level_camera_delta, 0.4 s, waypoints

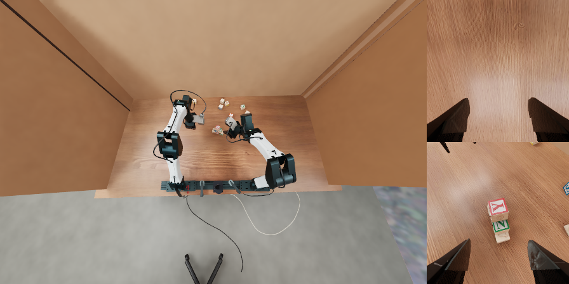R 100 766 352, -63 68 39, 54 1 84, 61. L -135 803 400, 20 98 -1, -5 0 -100, 61. Camera 906, 1 95 32, 100 -1 0

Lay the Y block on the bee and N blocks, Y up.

done
